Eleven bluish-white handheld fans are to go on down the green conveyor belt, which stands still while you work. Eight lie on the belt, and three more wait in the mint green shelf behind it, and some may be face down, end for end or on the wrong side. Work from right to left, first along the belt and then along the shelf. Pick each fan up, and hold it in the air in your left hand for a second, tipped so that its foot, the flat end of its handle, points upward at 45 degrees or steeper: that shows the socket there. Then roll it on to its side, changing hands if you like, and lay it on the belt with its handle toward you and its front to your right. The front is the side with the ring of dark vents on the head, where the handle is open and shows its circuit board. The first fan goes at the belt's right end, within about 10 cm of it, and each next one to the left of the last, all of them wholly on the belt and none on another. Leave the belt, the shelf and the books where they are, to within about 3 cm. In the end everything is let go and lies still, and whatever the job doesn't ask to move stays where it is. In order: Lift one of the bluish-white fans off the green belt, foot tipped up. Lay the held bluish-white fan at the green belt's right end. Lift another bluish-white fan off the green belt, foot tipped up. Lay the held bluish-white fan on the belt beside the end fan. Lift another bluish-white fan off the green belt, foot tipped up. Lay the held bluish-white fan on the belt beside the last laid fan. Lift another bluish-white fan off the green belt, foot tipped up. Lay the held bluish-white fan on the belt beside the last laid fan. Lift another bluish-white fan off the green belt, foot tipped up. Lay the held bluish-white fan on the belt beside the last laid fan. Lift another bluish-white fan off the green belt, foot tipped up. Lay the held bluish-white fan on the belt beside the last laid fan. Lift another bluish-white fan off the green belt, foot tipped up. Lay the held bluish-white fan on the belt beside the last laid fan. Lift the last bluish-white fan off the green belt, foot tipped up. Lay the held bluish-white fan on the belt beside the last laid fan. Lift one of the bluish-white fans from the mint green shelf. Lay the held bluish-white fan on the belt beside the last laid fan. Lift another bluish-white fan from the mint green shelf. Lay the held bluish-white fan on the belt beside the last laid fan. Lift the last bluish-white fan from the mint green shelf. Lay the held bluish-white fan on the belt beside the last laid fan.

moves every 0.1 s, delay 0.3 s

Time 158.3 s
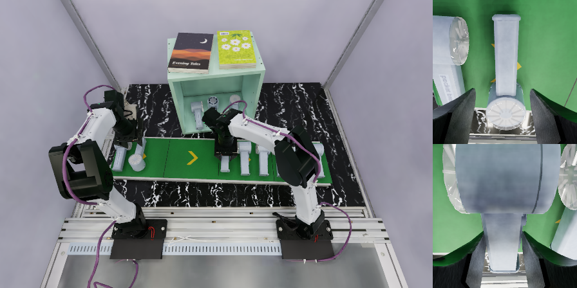C559 R508698351501599515600499496037 L412688363499596527600500504058

R502505497 L502526493
R501504499 L502522494
R501503499 L503520491
R501503499 L503518490497500500500
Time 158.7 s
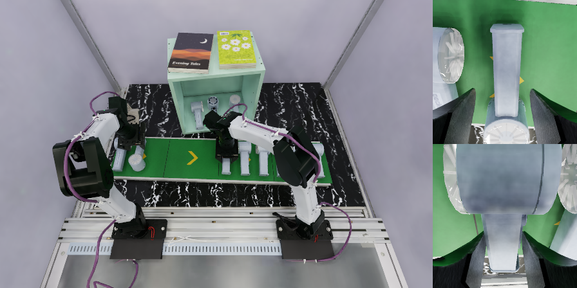C559 R510701350503599513600498496037 L412696363499596528600500504058

R501502499500500500522 L503515488495500500460
R501502499500500500522 L503512487495500500460
R501502499500500500521 L503511487495500500460
R501501499 L501510487495501501471
